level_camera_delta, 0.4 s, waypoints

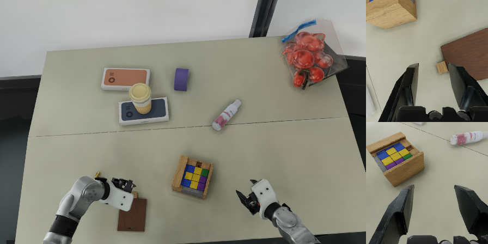R 169 934 228, -51 50 69, 81 1 59, 50. L -175 970 220, 55 82 13, -34 37 -87, 36. Camera 1058, -2 90 43, 100 2 0

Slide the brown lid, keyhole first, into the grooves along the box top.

R502500500500501500501 L495512504510548528501
